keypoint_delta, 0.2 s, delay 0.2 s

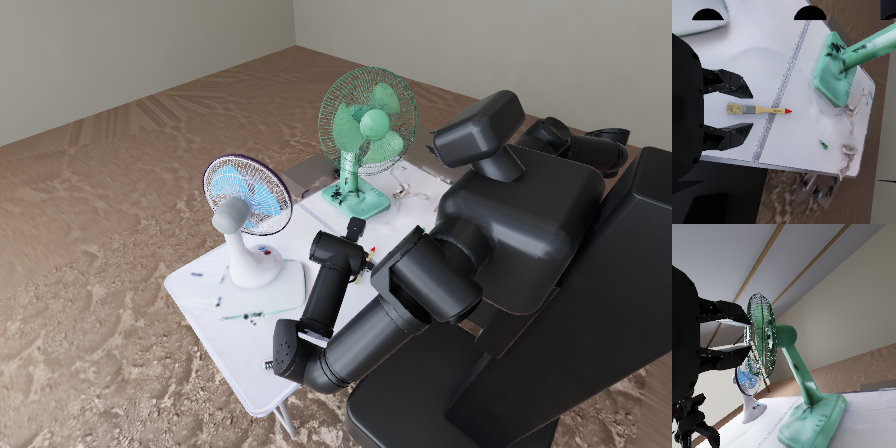R 336 605 1012, -97 -18 17, -24 88 -41, 40. L 83 877 671, 22 86 46, 91 -1 -42, 50. Camera 945, 0 71 70, 100 0 0

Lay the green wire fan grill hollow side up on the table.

R481495503499504497501496501 L503508508496501498505501496
